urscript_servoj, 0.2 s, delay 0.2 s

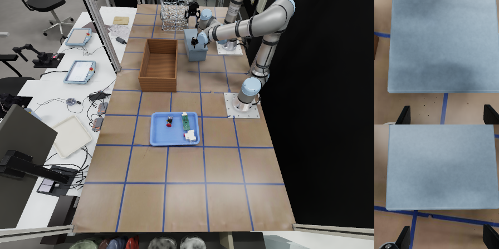R joints 46 -97 120 -101 -79 -143, 379 -487 158, -4 27 -96, 99 14 0, 88. L joints -129 -99 -111 -48 80 42, 326 -118 158, 4 -27 -96, -99 -15 0, 88. Camera 468 1133 999, -4 -50 -86, -100 0 4
servoj([0.8051, -1.6903, 2.0929, -1.7614, -1.3829, -2.5003]) # right
rq_move(0) # right
servoj([-2.2480, -1.7348, -1.9342, -0.8379, 1.3928, 0.7320]) # left
rq_move(0) # left

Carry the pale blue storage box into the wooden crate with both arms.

servoj([0.7998, -1.6491, 2.1344, -1.8144, -1.3676, -2.5145]) # right
servoj([-2.2385, -1.7682, -1.9926, -0.7268, 1.3676, 0.7378]) # left
